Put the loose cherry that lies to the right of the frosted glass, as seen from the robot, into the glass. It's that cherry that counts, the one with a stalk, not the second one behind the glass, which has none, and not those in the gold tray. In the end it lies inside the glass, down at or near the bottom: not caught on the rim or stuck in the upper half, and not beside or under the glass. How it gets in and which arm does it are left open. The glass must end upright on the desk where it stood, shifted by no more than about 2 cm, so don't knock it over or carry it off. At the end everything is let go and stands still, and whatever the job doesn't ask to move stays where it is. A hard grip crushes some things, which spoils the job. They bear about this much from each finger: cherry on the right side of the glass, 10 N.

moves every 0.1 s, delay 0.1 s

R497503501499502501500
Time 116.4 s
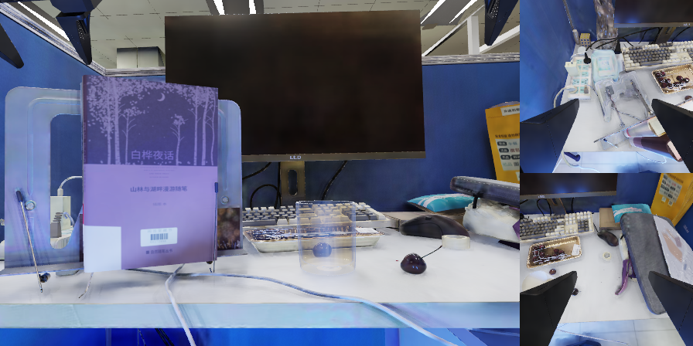C498 R581459348506568573600500491086 L436461354503566575600500495087

R495506502498505502500
R489515504494511506500
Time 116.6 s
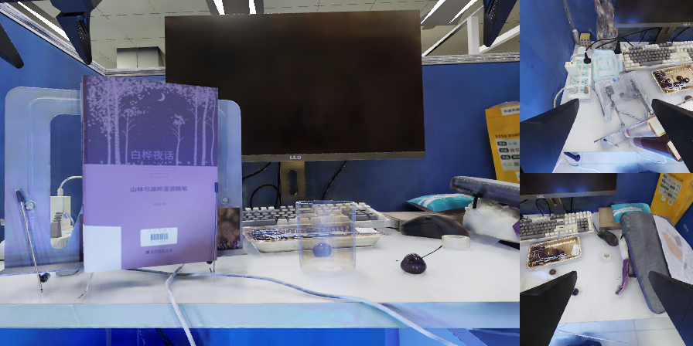C498 R580460348507568573599500489086 L436461354503566575600500495087

R484521506492515508500
R477530508489521511500
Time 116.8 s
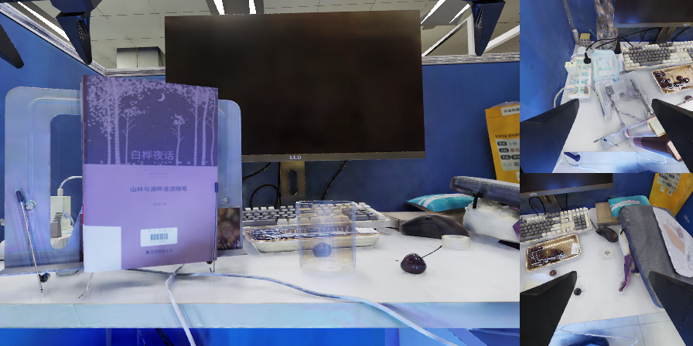C498 R578463349511572569598504481086 L436461354503566575600500495087

R473536509486526513500
R470540510485530515500
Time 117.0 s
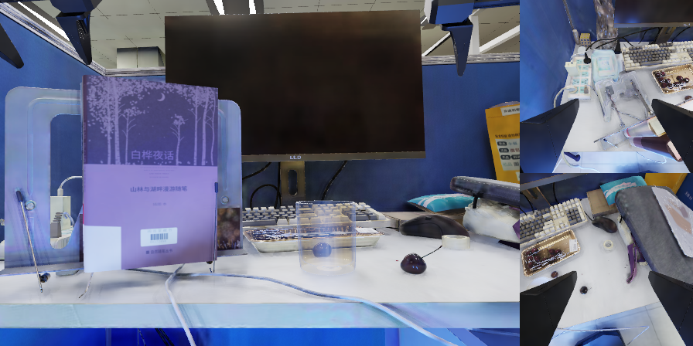C498 R573470351515578561594508466086 L436461354503566575600500495087

R469543511484531516500
R468545511484531516500
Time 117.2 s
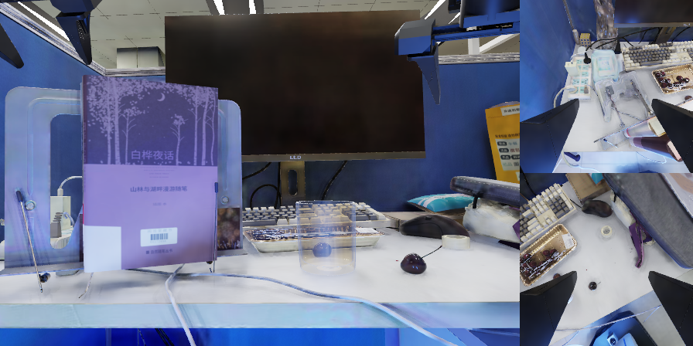C498 R567478352519586548583512446086 L436461354503566575600500495087

R470546510484531516500
R471546509484530515486
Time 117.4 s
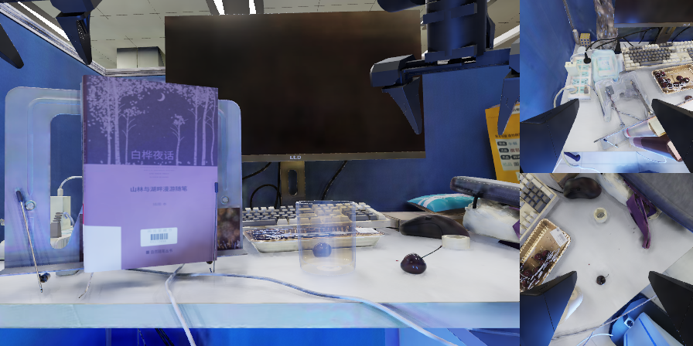C498 R561487354519592533568512427086 L436461354503566575600500495087

R474546508484530515486
R479541506486526514482
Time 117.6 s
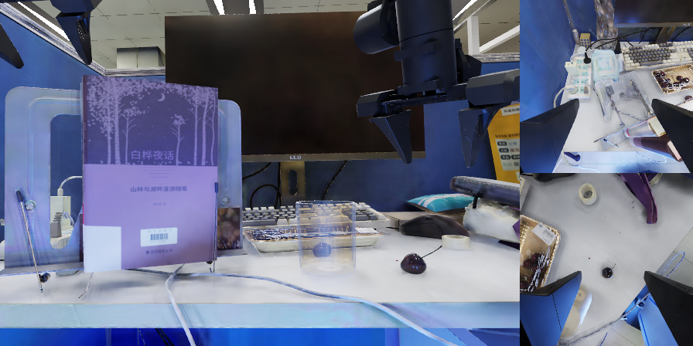C498 R555497356516597519550509414071 L436461354503566575600500495087

R483537505488523512489
R489530503491518509479
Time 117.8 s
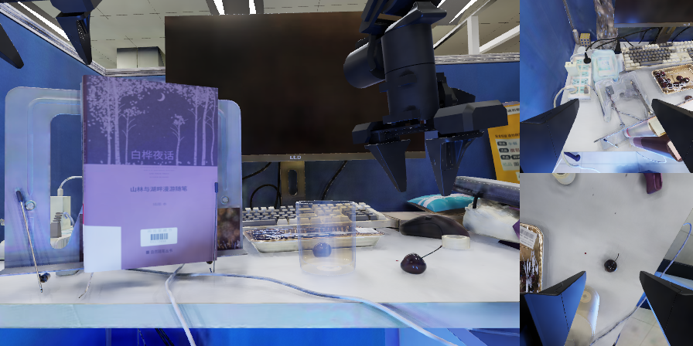C498 R551506357510599507533504406056 L436461354503566575600500495087

R493525502493514507494
R497516501495509505493
